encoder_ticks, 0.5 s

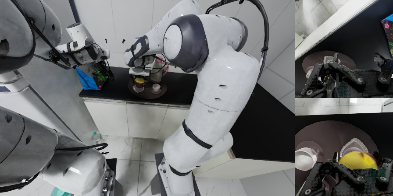R joints 12 14 5 -116 -2 130 26, 567 -51 88, 0 0 -100, 18 98 0, 86. L joints -27 -10 26 -136 -13 139 51, 532 171 171, 22 -22 -95, 71 71 0, 88. Camera -114 8 611, 69 -14 -71, -13 -99 7
2180,2204,2104,727,2024,3525,2344,86,1739,1936,2344,501,1894,3631,2631,88

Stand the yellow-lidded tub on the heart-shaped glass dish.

2186,2234,2106,733,2022,3545,2351,46,1739,1936,2344,501,1894,3631,2631,88
